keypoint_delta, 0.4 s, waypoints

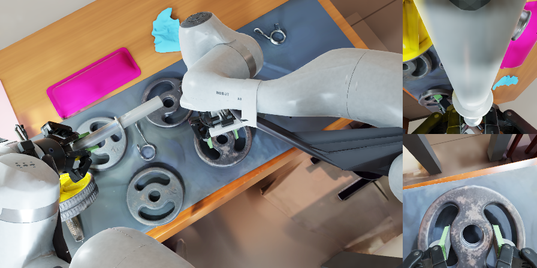R 55 970 243, 20 83 -52, -94 0 -35, 64. L -254 835 200, 34 84 42, -53 -20 83, 28. Camera 1005, 0 97 26, 100 0 0

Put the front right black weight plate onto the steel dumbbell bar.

R497456494464496481539496509 L499500500517506477488494523
